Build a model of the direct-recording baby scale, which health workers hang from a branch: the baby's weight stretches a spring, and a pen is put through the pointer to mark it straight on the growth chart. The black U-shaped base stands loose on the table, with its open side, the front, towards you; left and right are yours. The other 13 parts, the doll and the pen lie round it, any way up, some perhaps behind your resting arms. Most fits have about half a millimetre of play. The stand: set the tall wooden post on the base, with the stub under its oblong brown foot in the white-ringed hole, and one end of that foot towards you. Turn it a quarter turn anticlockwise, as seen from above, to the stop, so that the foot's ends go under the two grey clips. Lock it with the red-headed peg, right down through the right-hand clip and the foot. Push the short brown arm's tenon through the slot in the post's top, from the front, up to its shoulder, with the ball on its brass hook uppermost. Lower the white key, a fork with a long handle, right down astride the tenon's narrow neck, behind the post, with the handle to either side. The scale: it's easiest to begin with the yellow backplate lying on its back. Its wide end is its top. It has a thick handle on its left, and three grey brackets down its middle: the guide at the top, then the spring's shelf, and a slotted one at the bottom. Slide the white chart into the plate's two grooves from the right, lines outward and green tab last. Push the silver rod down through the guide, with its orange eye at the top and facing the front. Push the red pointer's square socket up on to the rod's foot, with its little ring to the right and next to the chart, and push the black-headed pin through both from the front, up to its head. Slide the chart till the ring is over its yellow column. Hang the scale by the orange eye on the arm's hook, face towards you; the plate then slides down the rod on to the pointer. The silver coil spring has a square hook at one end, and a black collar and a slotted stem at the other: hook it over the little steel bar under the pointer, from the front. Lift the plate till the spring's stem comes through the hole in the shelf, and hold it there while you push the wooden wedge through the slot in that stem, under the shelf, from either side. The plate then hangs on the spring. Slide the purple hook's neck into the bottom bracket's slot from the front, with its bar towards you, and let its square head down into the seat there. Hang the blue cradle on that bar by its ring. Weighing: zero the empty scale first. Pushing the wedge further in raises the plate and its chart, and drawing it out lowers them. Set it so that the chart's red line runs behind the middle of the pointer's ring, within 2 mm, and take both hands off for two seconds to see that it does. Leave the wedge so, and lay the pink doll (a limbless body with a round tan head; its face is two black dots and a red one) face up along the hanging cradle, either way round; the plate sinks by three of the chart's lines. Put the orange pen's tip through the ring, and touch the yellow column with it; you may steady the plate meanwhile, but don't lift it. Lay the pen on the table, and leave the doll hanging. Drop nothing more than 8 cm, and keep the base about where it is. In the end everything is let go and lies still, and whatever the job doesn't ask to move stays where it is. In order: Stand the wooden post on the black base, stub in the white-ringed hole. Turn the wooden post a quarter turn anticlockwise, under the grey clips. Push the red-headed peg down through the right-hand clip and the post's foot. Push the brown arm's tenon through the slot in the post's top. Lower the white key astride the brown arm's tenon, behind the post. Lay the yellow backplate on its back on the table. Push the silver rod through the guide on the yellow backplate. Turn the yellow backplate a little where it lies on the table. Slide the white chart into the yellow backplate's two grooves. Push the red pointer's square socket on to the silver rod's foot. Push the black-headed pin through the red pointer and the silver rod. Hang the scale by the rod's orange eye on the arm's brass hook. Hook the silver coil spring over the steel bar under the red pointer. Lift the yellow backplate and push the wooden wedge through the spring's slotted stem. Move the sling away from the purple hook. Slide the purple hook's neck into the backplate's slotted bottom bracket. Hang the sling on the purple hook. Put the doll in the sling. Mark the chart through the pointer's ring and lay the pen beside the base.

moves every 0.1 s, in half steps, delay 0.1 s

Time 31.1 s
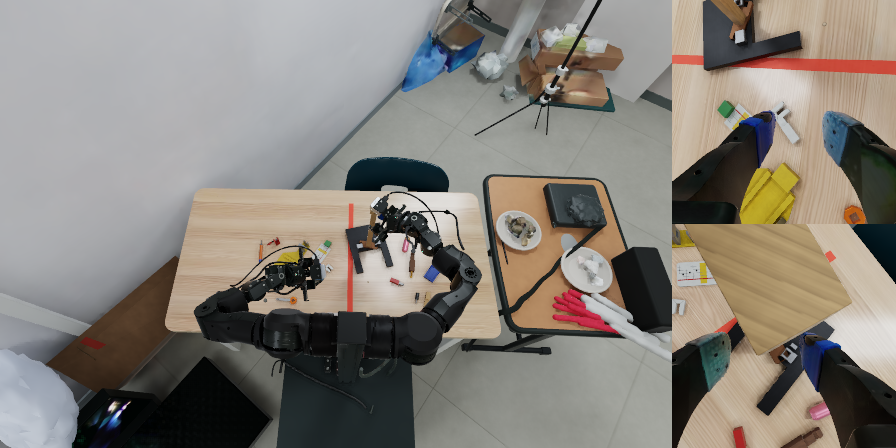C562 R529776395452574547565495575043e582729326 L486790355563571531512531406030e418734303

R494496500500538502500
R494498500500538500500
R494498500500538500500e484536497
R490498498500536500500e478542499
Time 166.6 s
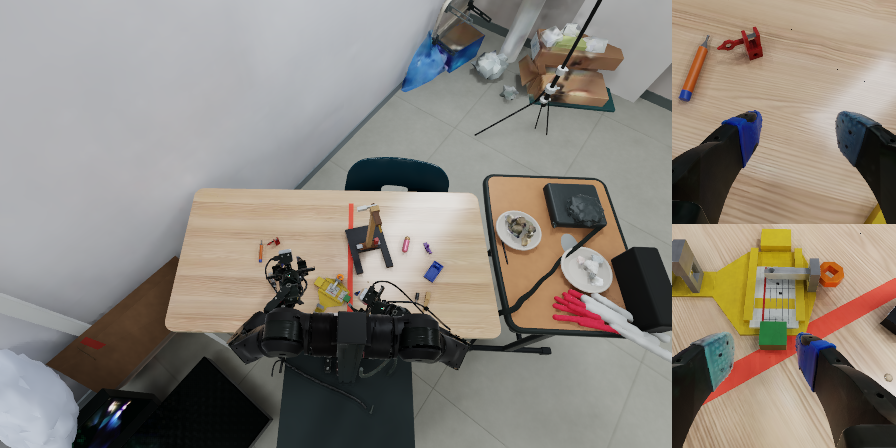C562 R510818341425549545550498586039e578758287 L454810378484560578597494525048e437760293

L462508550492474500500
L462512550490474500500
L466508550492476500500e544514546
L479508527494486500500e537514520
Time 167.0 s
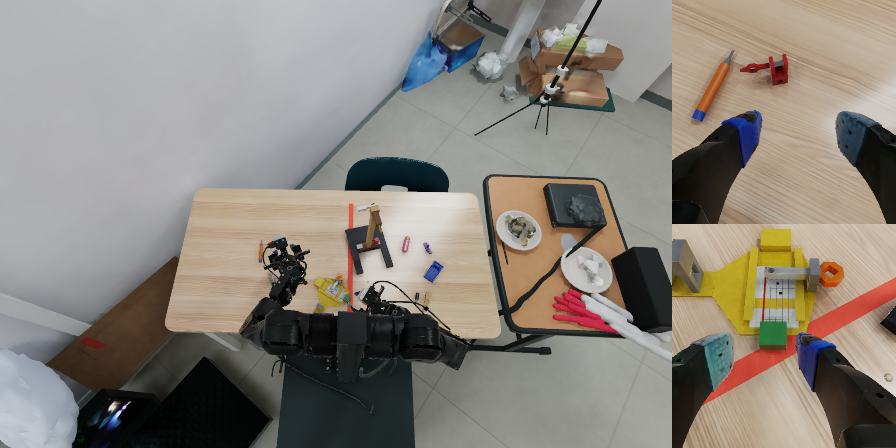C562 R510818341425549545550498586039e578758287 L447811388470563571591497541048e443763302

L485510517494486498500
L481508519494486500500
L481502525496486500500
L483504519496488500500e529504521
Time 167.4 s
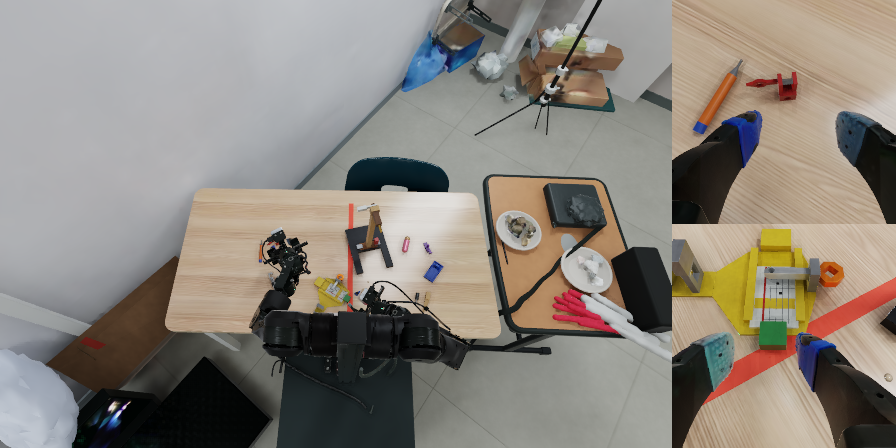C562 R510818341425549545550498586039e578758287 L445813393465566567588498548048e449765307

L487506513496492500500e531506513
L492508508496492496500
L488506511498492498500
L489504513498492500500
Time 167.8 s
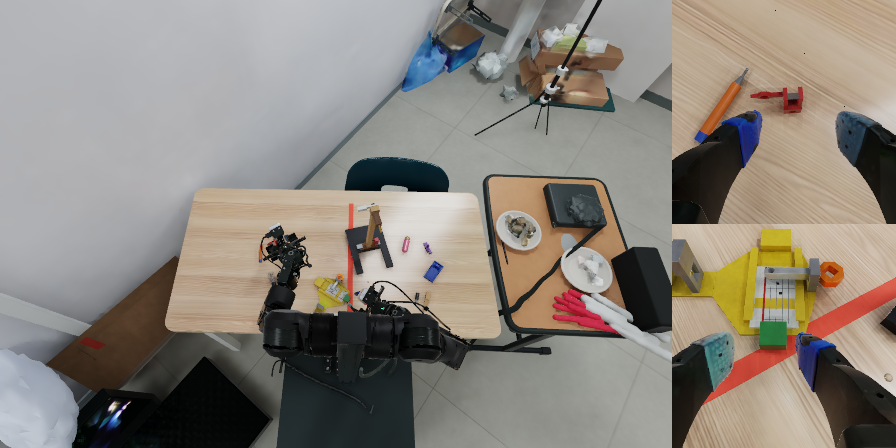C562 R510818341425549545550498586039e578758287 L443814395462567563585499553048e453765311

L490504510496492500500
L492500508e524504507
L496500502e522506499
L502508494
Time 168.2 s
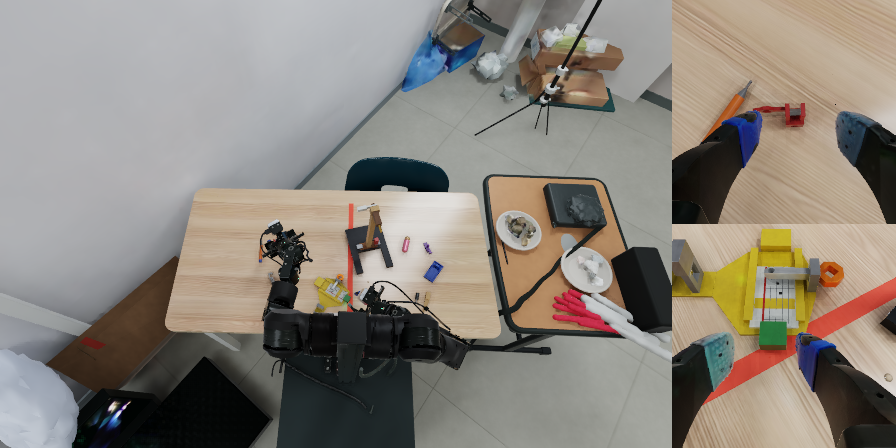C562 R510818341425549545550498586039e578758287 L441812398459567562583500555048e456765313

L500508494
L500508494
L500506494
L500504496
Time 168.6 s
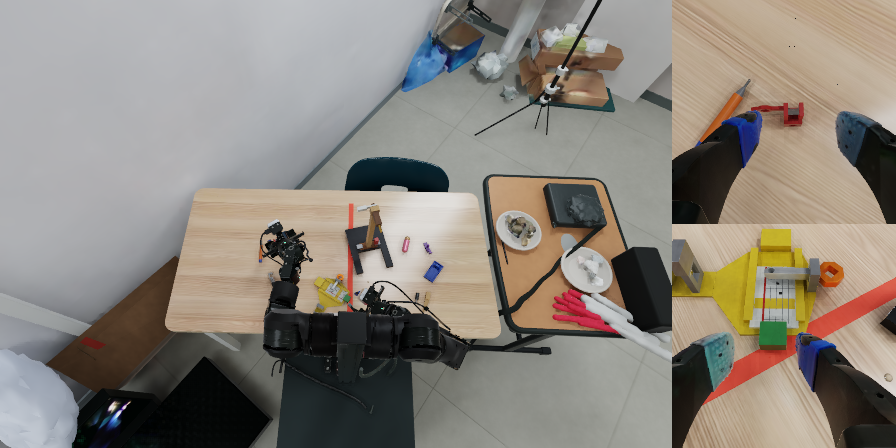C562 R510818341425549545550498586039e578758287 L442813397459567562583500555048e457765313

L500502498
hold
hold
L496514504500500498485
L494528508502500498485
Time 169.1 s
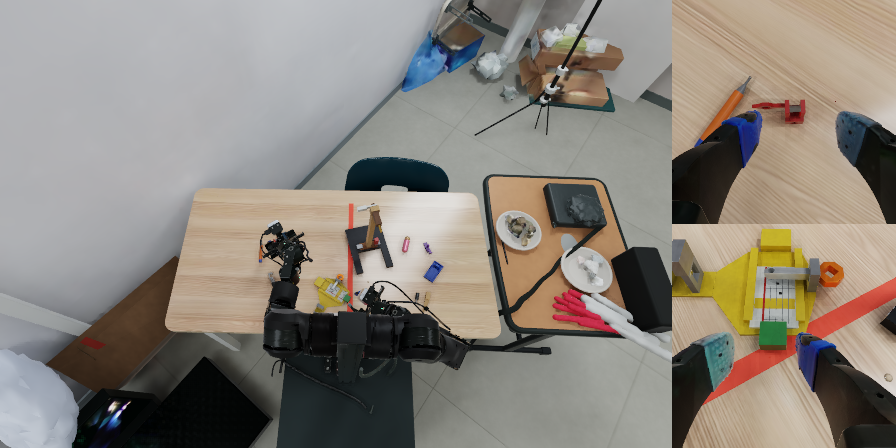C562 R510818341425549545550498586039e578758287 L442815397460568561583500555042e457765313

L496520506500500498491
L496514508
L495514512
L494516508e519496515
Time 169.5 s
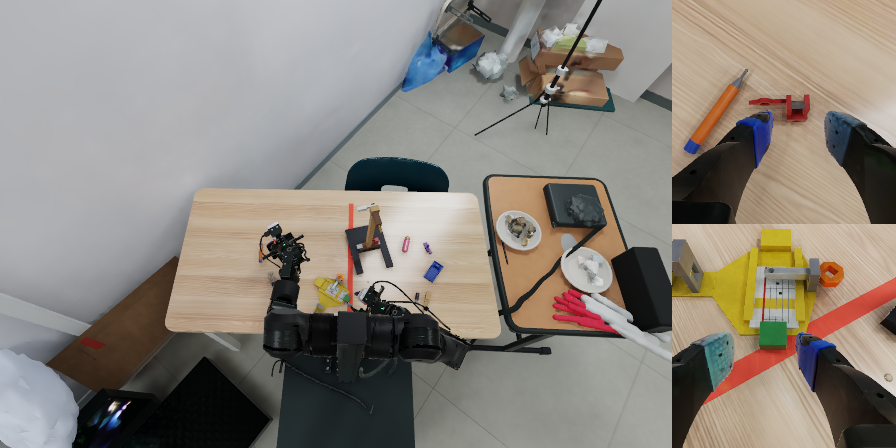C562 R510818341425549545550498586039e578758287 L440820398460569561584499555033e459764315

L498510504e516498509
L500508506
L496506510
L496508510
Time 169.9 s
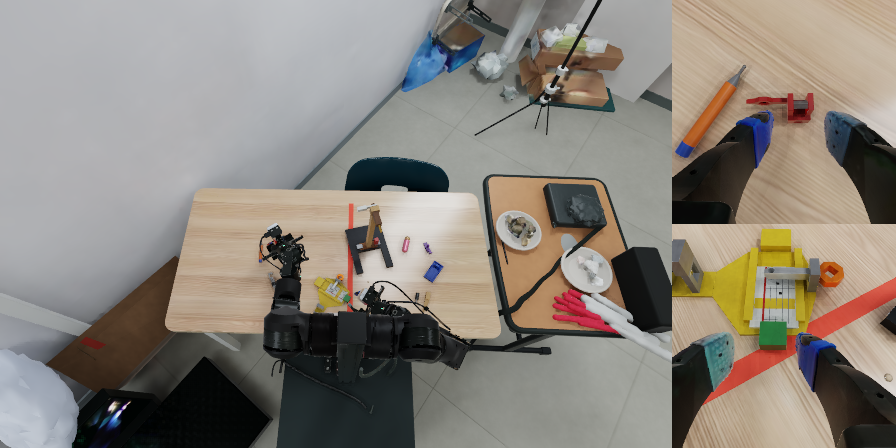C562 R510818341425549545550498586039e578758287 L440823399460569561583499555033e461763318

L496510508
L498510508
L498504506502500500467
L498498504502500500467
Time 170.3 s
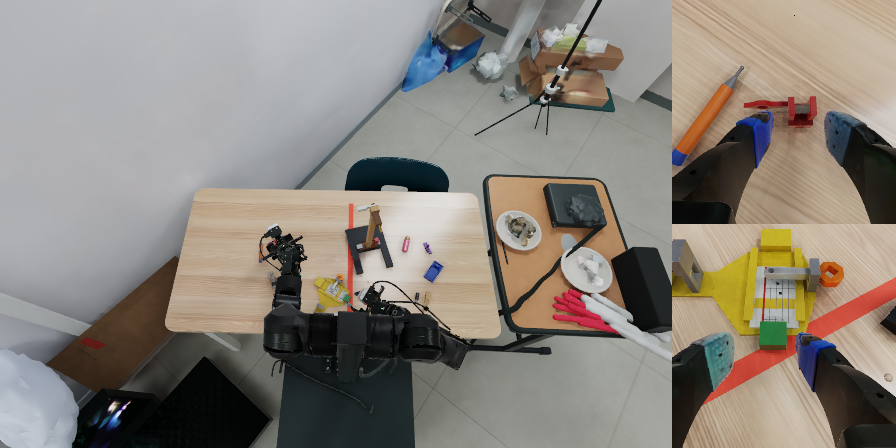C562 R510818341425549545550498586039e578758287 L440825399460569561584499555018e462762320

L500496504502500500482
L500496504502500500484
L500496504502498500484
L500496504502500500484
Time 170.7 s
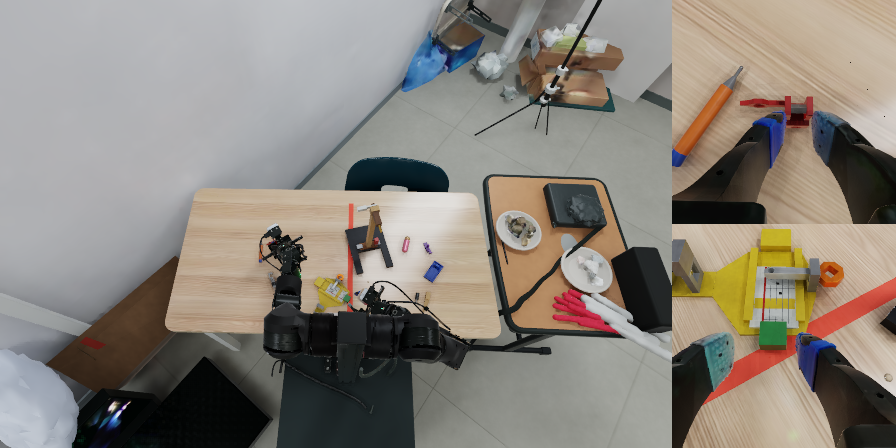C562 R510818341425549545550498586039e578758287 L440825399460569561583499555017e462762320

L500496504
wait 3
L500476498
L502454494
L499460472
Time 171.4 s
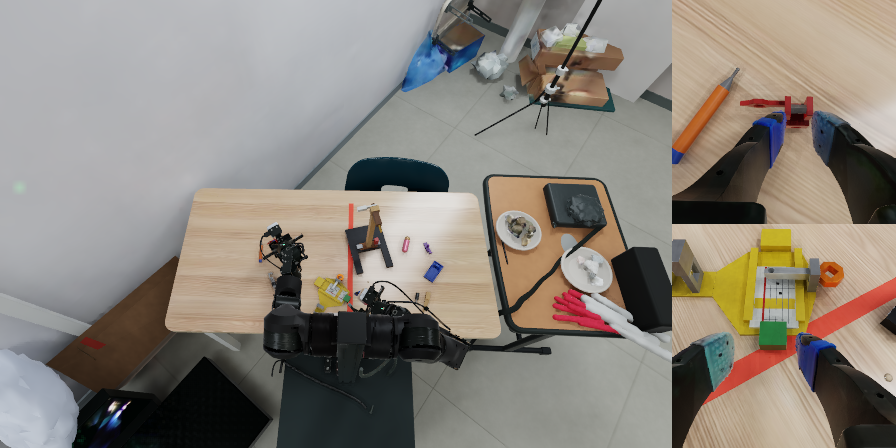C562 R510818341425549545550498586039e578758287 L440819399461568562583497556017e460765315

L502478452
L507496438
L507498440
L505498440e513518435
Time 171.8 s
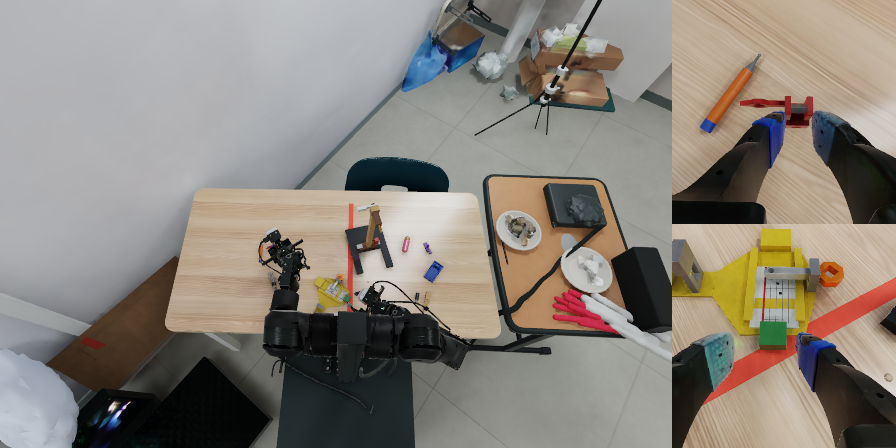C562 R510818341425549545550498586039e578758287 L442817388461568562584498555017e459768303

L505500438e521514435
L509504436
L509504438
L507502438
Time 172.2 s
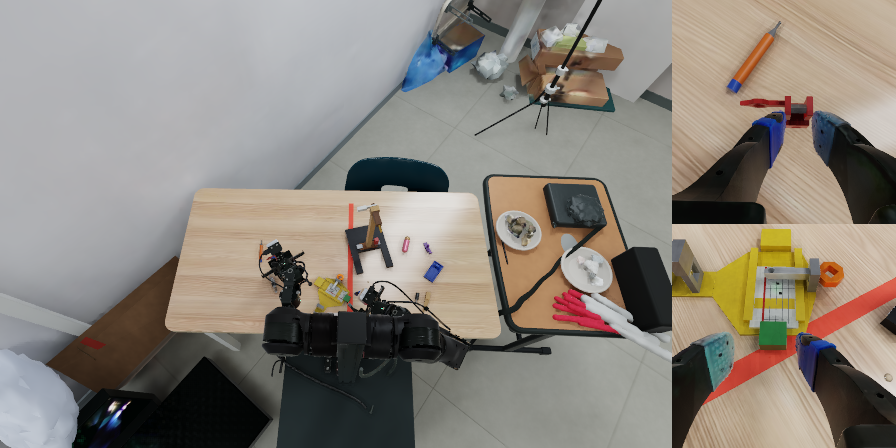C562 R510818341425549545550498586039e578758287 L443817376461568562584498554017e461770291

L507502438e521500441
L507500440e527496441
L509504438
L505502438
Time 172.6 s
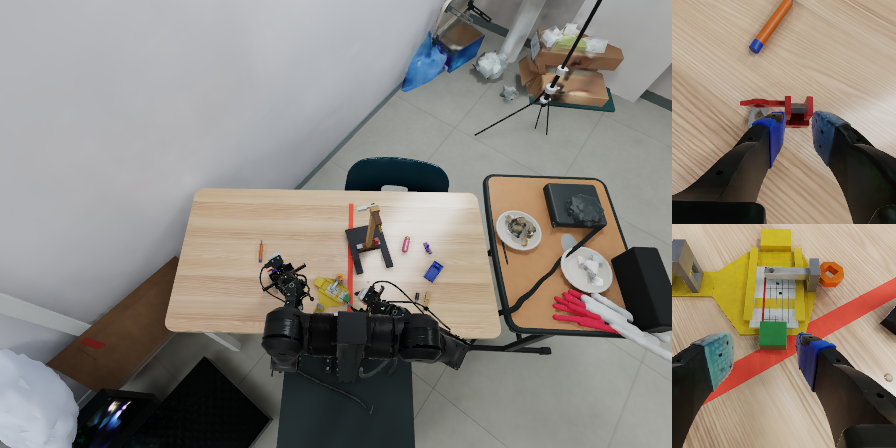C562 R510818341425549545550498586039e578758287 L445817365461568562584498555017e463769281

L507502438
L507500438
L507500438
L507502438
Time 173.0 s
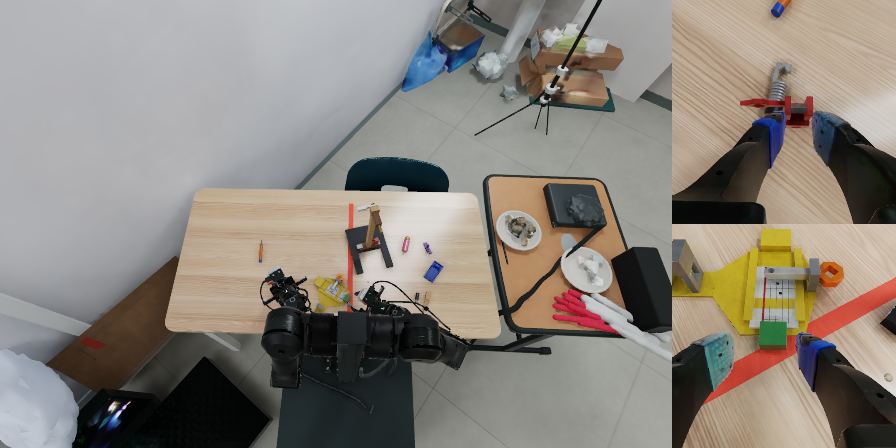C562 R510818341425549545550498586039e578758287 L446817354461568562584499554017e464766270

L507502438
L504502460
L502506466
L505506468
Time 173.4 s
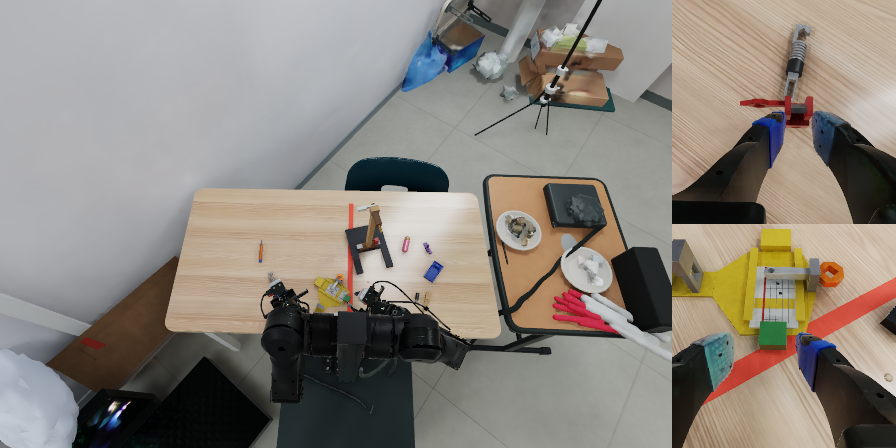C562 R510818341425549545550498586039e578758287 L447817346461567563584498554017e466762262

L504512458
L503506474
L499512488
L500516494
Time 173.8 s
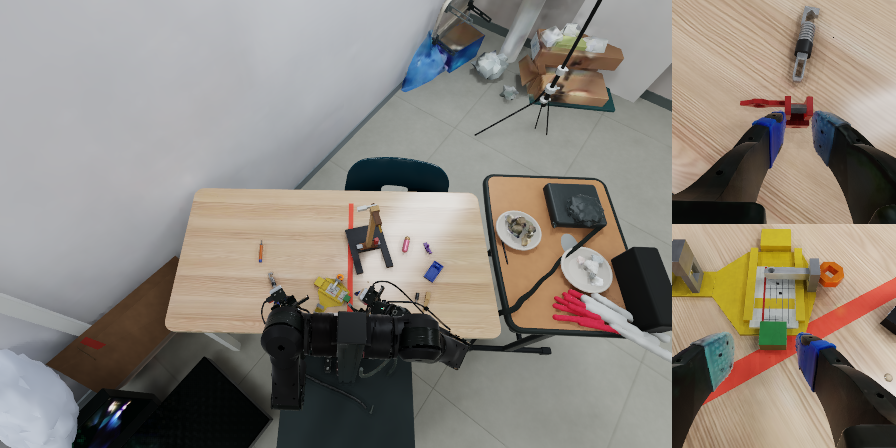C562 R510818341425549545550498586039e578758287 L448819341461568563584498554017e467760259

L500522492
L500518496e488504505
L500516496e486504505
L500516496
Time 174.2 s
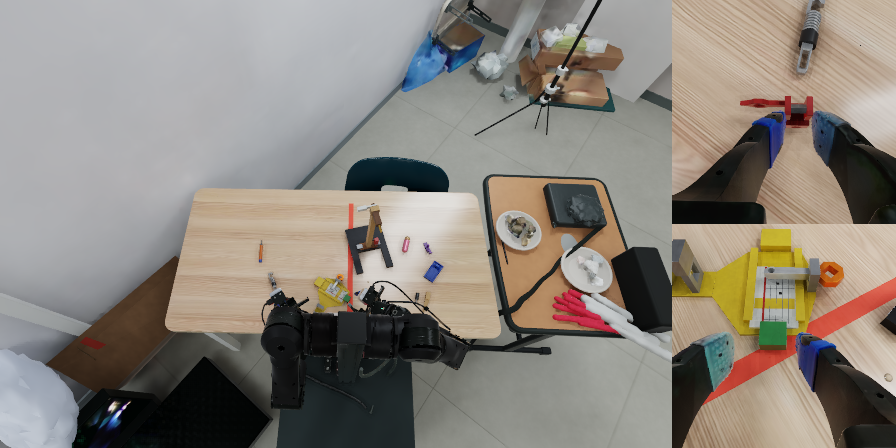C562 R510818341425549545550498586039e578758287 L448822339461568562583498555017e466760260

L500516498
L500510498
hold
hold
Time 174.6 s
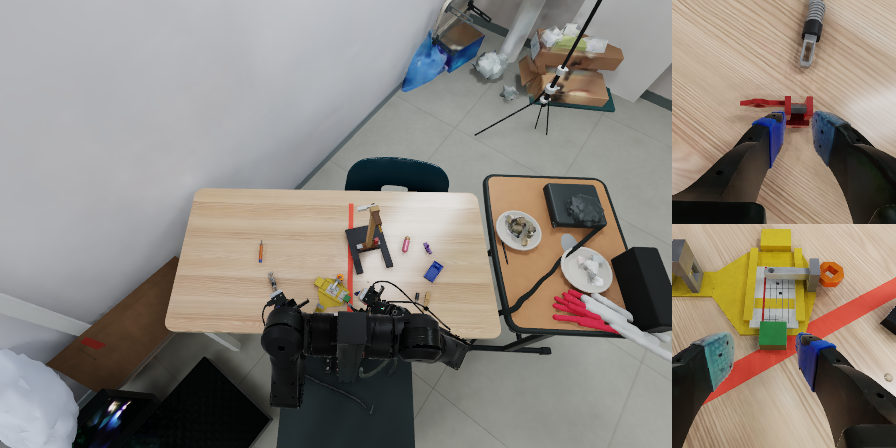C562 R510818341425549545550498586039e578758287 L448824339461568561583499555017e466761260

hold
L500502500500500500518
L500500500500500500518
L500500500500500500514
hold
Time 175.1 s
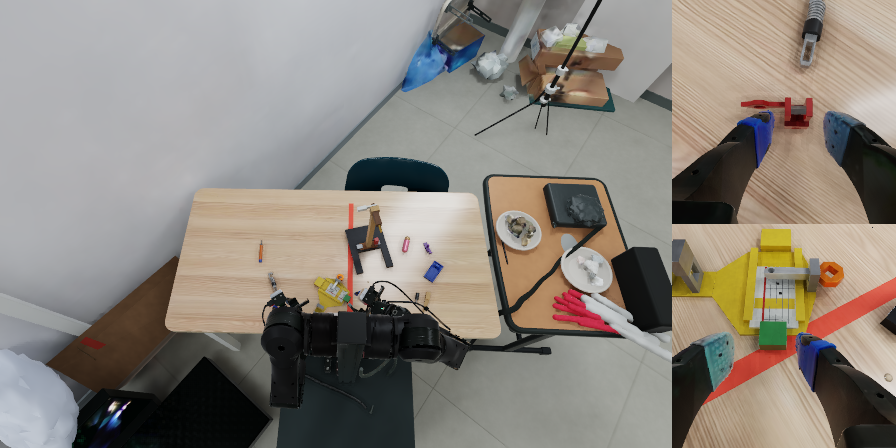C562 R510818341425549545550498586039e578758287 L448824339461568561584499555034e466761260

hold
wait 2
L506476492
L509454486
L513444479
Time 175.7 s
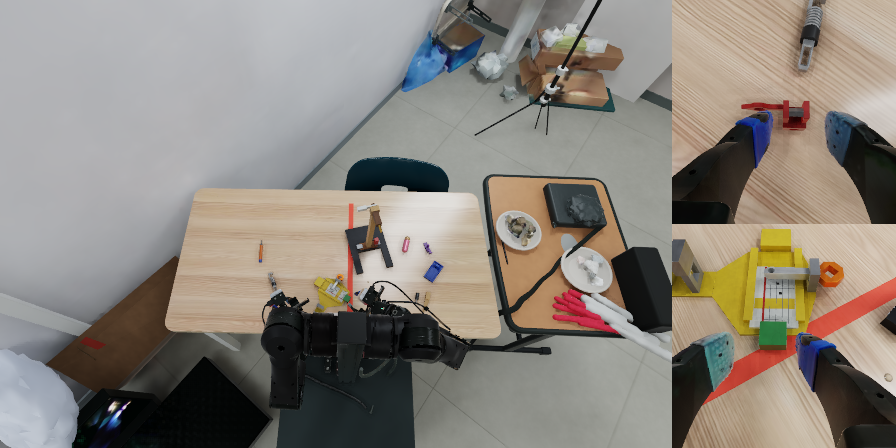C562 R510818341425549545550498586039e578758287 L449818338461568562583498555034e466759257

L513442477
L509464486
L504488494
L500502496
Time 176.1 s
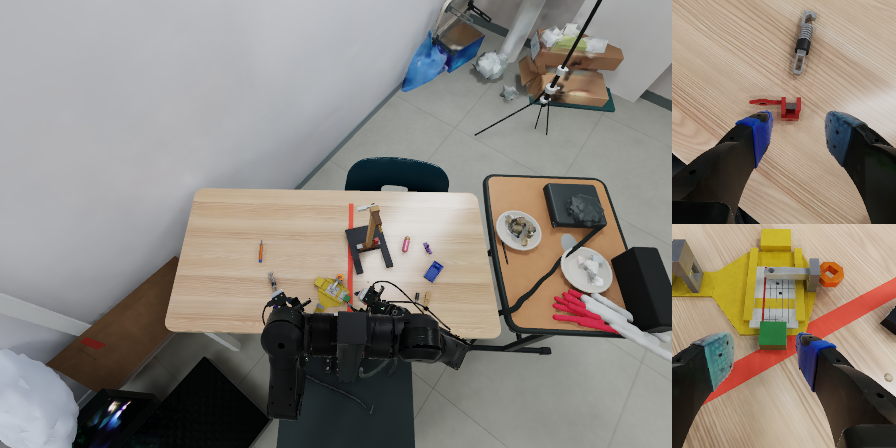C562 R510818341425549545550498586039e578758287 L450812336461568562583497555034e465756254

L500502494
L500502494
L500502496
hold
hold
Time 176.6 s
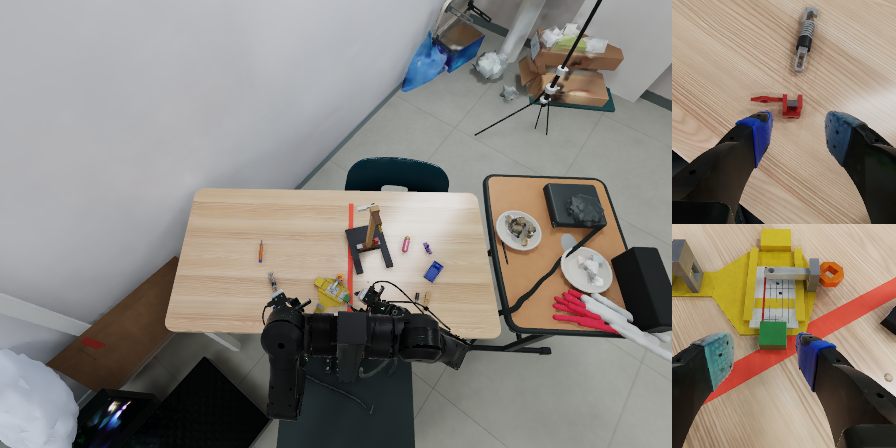C562 R510818341425549545550498586039e578758287 L450813335461568562583498555034e465755254

hold
L500502500500506500515
L498502500500512500515
L494504500500528500508
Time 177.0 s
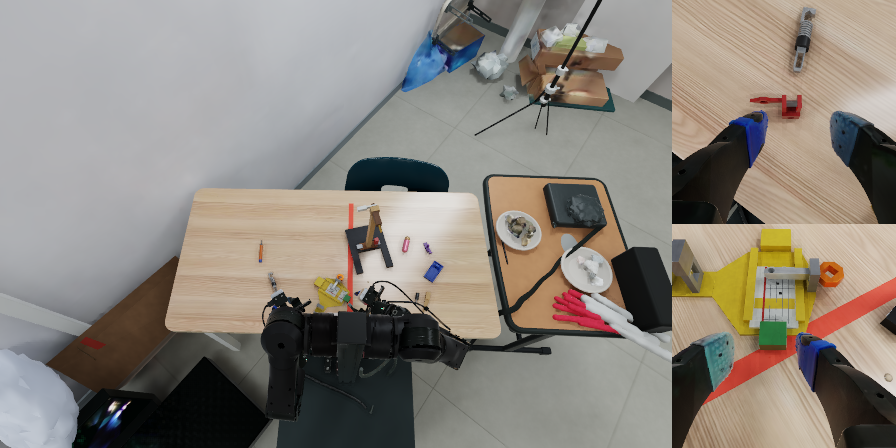C562 R510818341425549545550498586039e578758287 L451813335464568563586498551047e462754253

L492506502500540500500
L486506503502552504500
L488510503502562502500
L482512499500568502500
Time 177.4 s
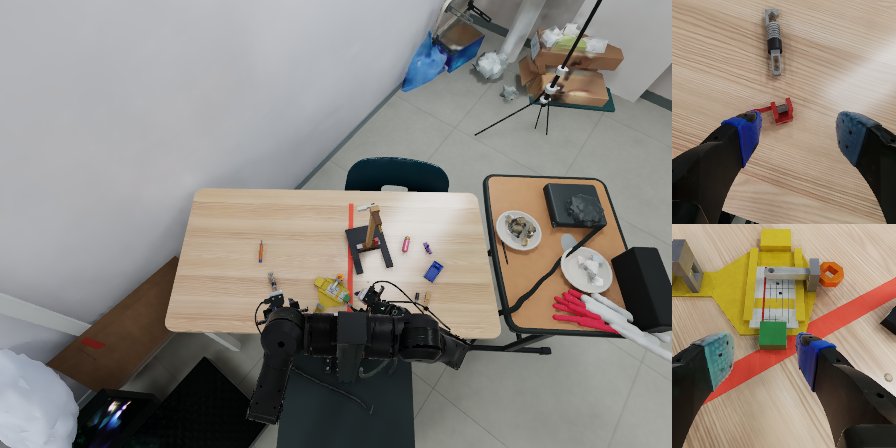C562 R510818341425549545550498586039e578758287 L450814336491568573599497515048e450750254

L480512501502570502500
L480512501502570502500
L480514499500568502500
L480512503502568504500
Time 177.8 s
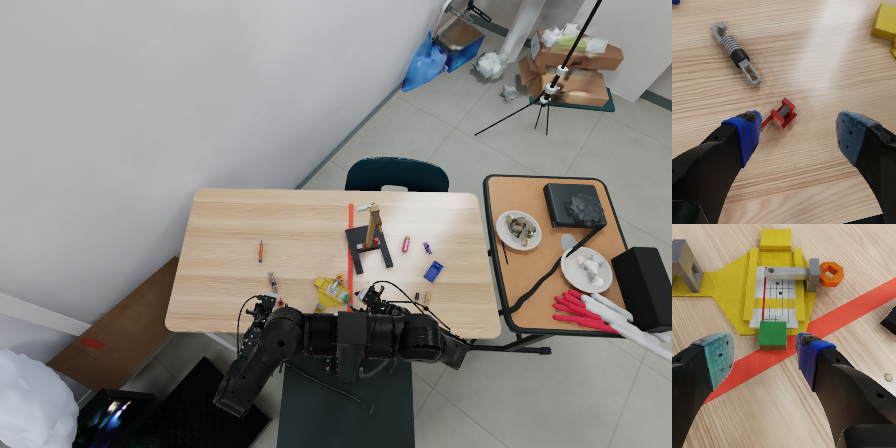C562 R510818341425549545550498586039e578758287 L448816336529567569593497463048e433744261

L480510507504568502500
L482512503502558500500
L480510507502546502500
L486508505500536502500e473492563
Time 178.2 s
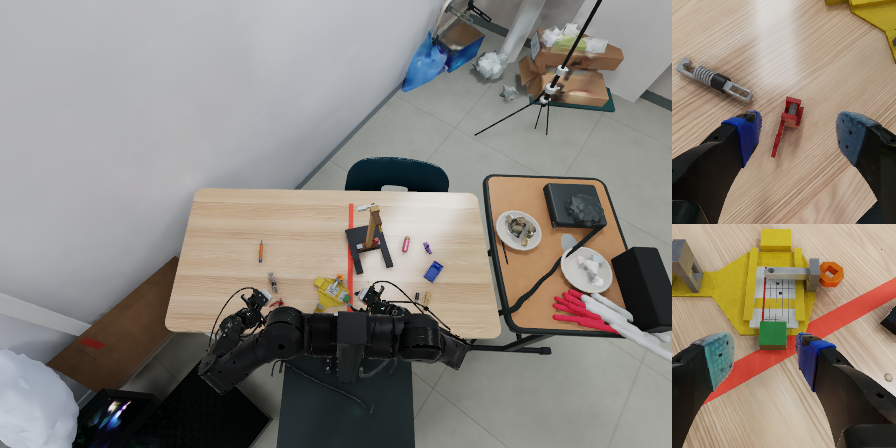C562 R510818341425549545550498586039e578758287 L445818336556566551568499427048e424743274

L488504507500530500500e477490559
L492510506500520500500
L498518510502508500500
L504516510
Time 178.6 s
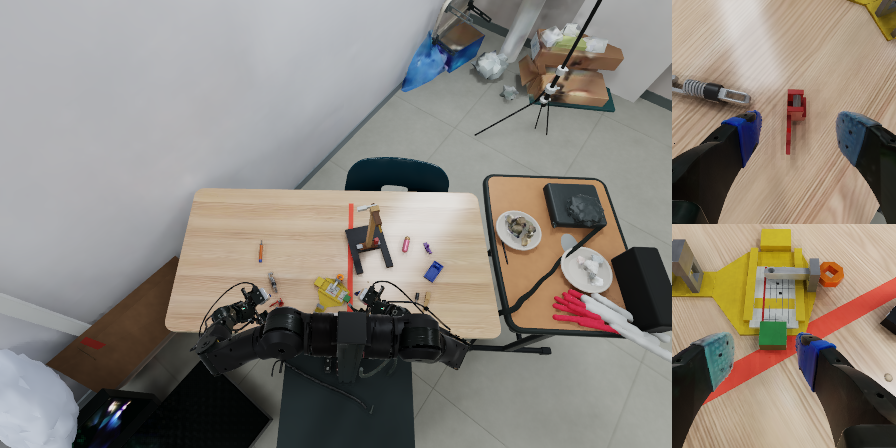C562 R510818341425549545550498586039e578758287 L443820337562566541555500417048e421743283

L506512508
L504504506e497498514
L502500506e495494512
hold
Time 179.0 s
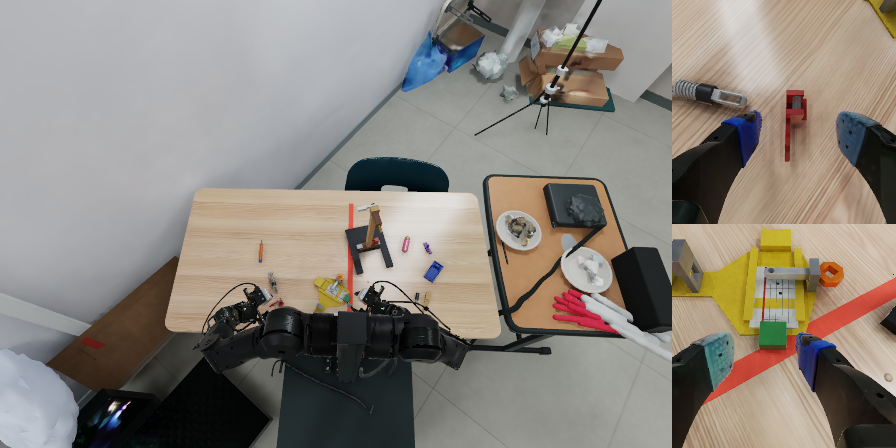C562 R510818341425549545550498586039e578758287 L445822337563566540555498417048e422744284

L498496508
L498496508
L498496508
L498498504
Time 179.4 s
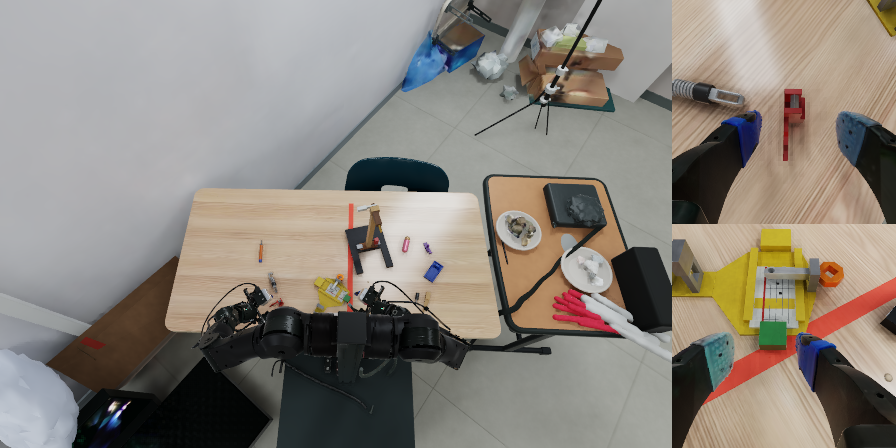C562 R510818341425549545550498586039e578758287 L445822337563566541555499417048e422744285

hold
hold
hold
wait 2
L508514504500502500482
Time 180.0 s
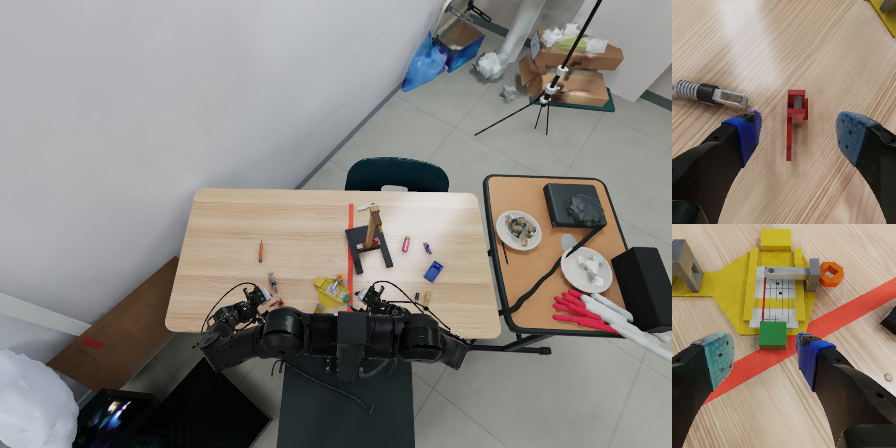C562 R510818341425549545550498586039e578758287 L445822338563565542556499417048e422745285

L512526507500502500482
L516528505498502498490
L508518500
L504514502
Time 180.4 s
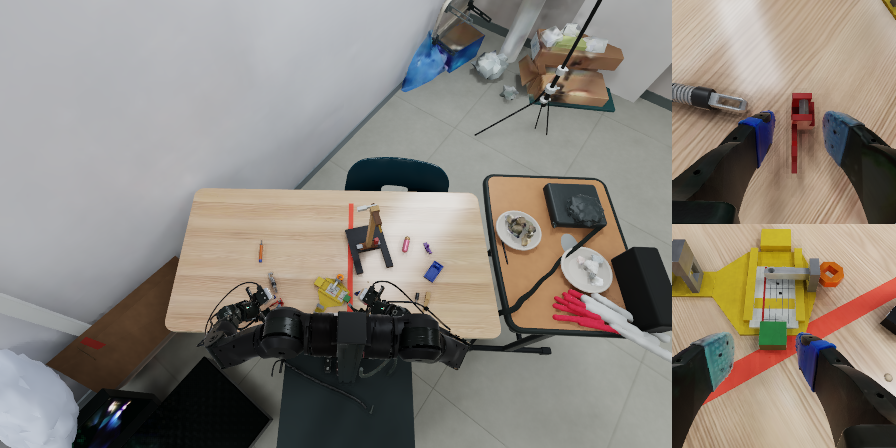C562 R510818341425549545550498586039e578758287 L446826340563566541555500416031e424748288

L506516502e501504518
L510516500e501504518
L508516500
L502514502
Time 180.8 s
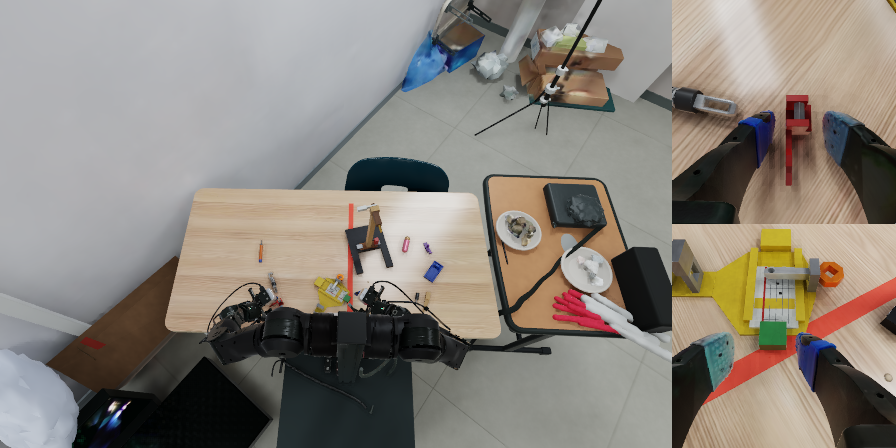C562 R510818341425549545550498586039e578758287 L446828340563566541555499416031e425749290

L508514504
L506514498
L504506500500500500470
L502502498500500500470
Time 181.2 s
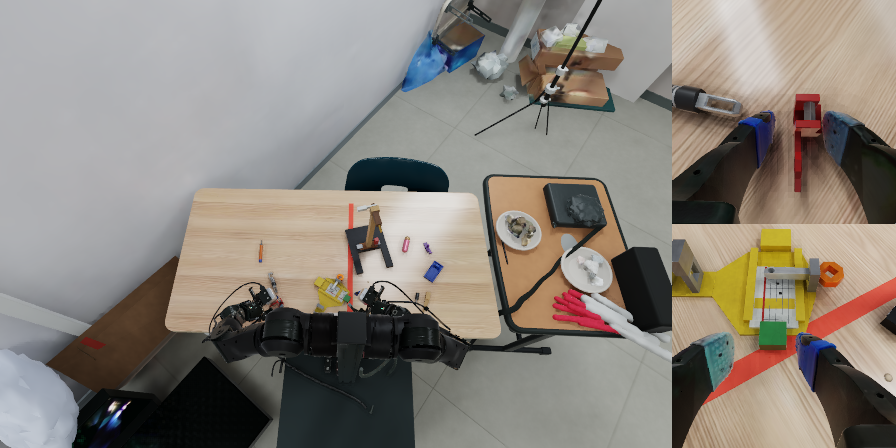C562 R510818341425549545550498586039e578758287 L447830341563566541555500416017e426751291

L504502498500500500484
L502502496498500500485
L504502496498500500485
L504502498500500500485
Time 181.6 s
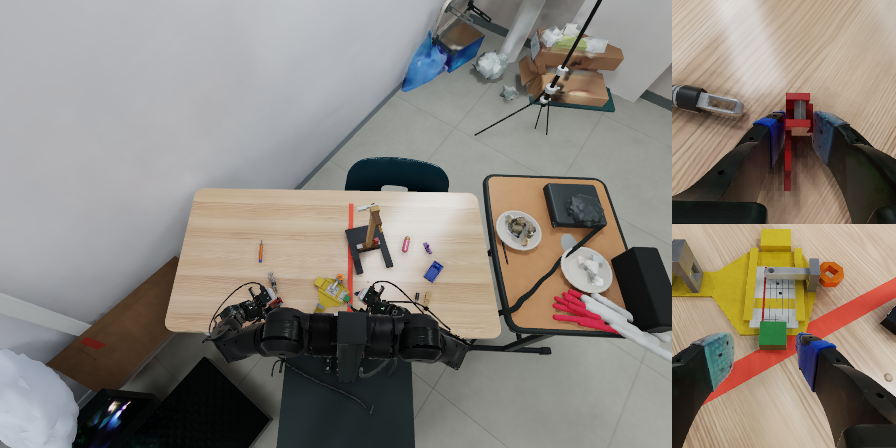C562 R510818341425549545550498586039e578758287 L447830341563566541555500416016e426751291

L502502496
Le496496506
Le496496506
hold
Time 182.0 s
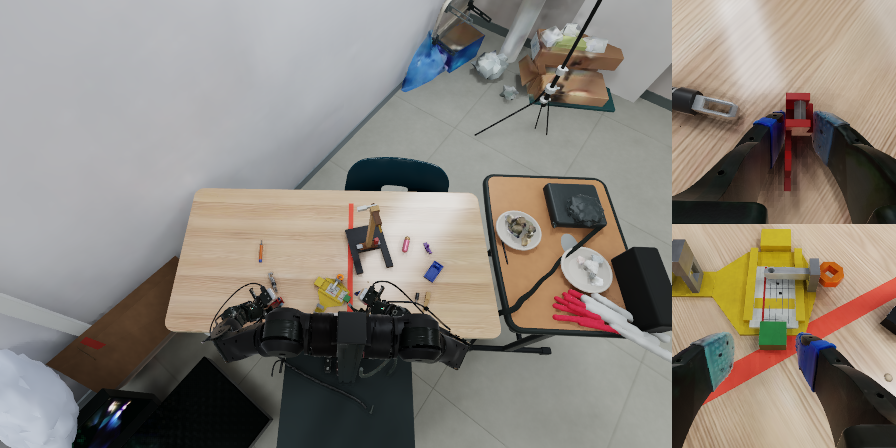C562 R510818341425549545550498586039e578758287 L448830340564565542556500417016e426751291

hold
hold
hold
L498492500
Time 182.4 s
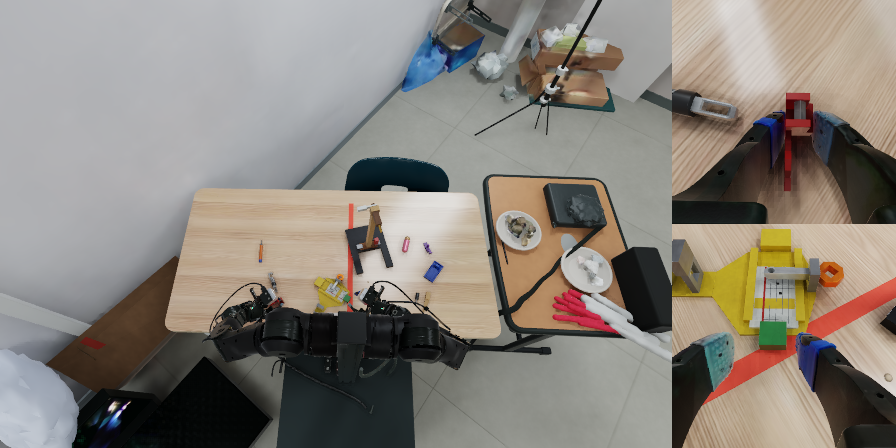C562 R510818341425549545550498586039e578758287 L448830340563565541555500416016e425749291

L498482500
L500458500500496498490
L502442502502494498490
L504460504502470498490
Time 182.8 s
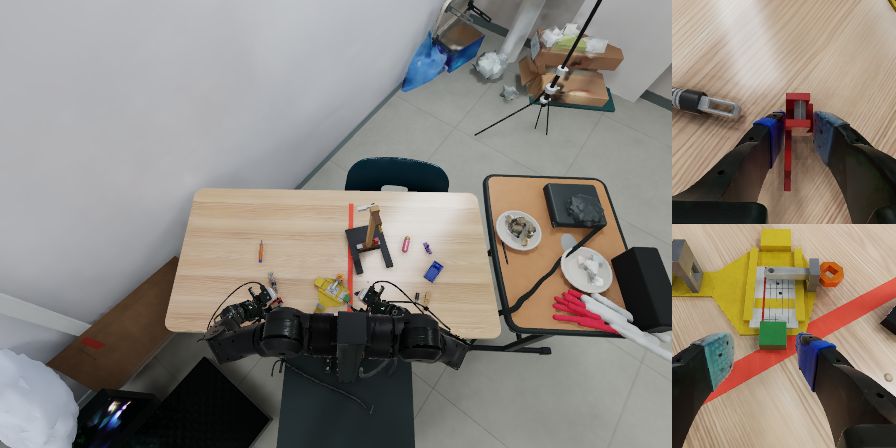C562 R510818341425549545550498586039e578758287 L447824340561567542557499418016e423746288

L506486504502446496490
L510502494500438494490
L508504494500434496490e508500462
L506500502502432496490e514508463
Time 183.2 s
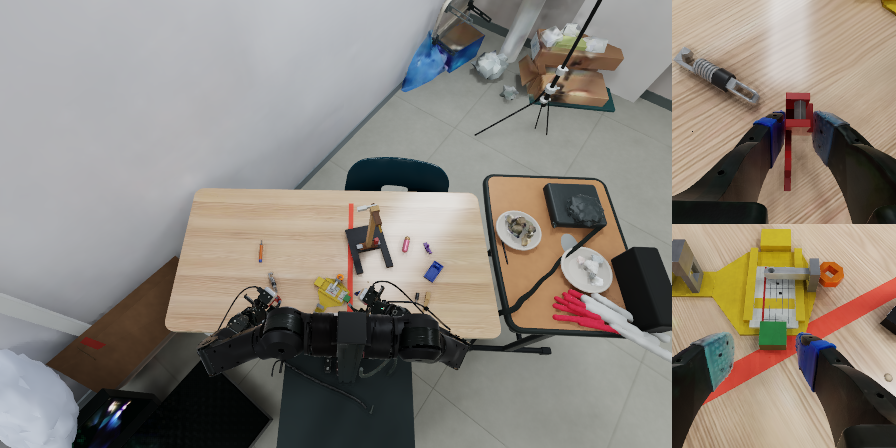C562 R510818341425549545550498586039e578758287 L446824341533567567589501455016e422743279

L508500500502436496490
L508500498500446496490
L504498500502454496490
L502508502502468496490
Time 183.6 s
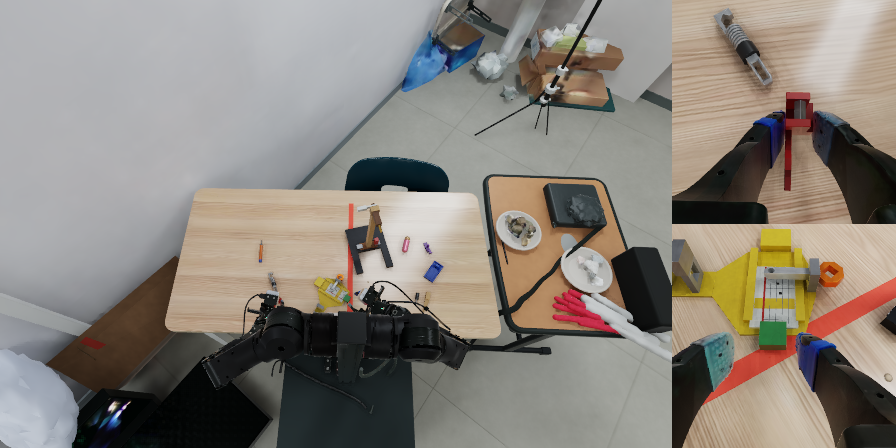C562 R510818341425549545550498586039e578758287 L447824341509566574599501487016e426746274

L504520500500478496490
L498526502502488500490
L498526504
L498518502
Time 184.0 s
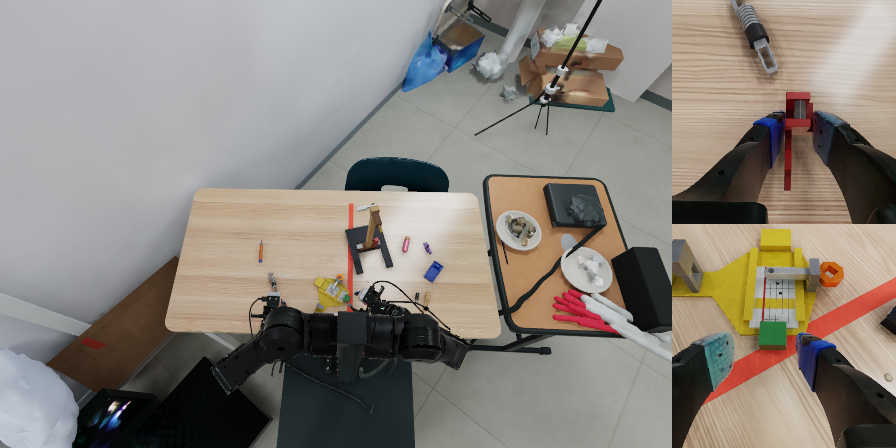C562 R510818341425549545550498586039e578758287 L447829340503567574600500496016e430750273

L498510504
L500504506
L500500504
hold
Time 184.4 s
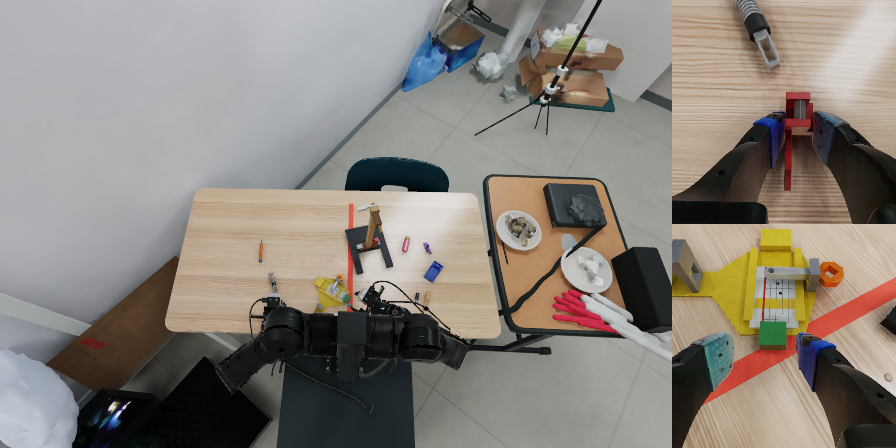C562 R510818341425549545550498586039e578758287 L447830341503566575600500496016e431752273

hold
L500500502500498498516
L502500502500498498516
L500498502502500500513
hold
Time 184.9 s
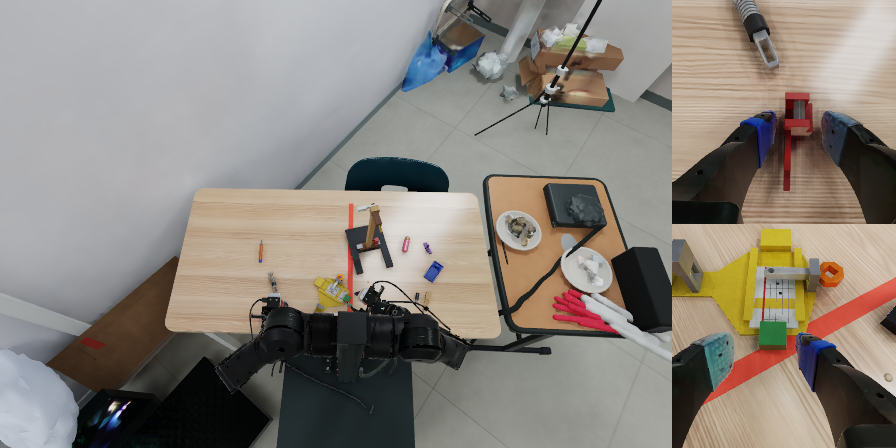C562 R510818341425549545550498586039e578758287 L447830341503566575600500496031e431752273

hold
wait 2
L500490496
L500480492
L499460482
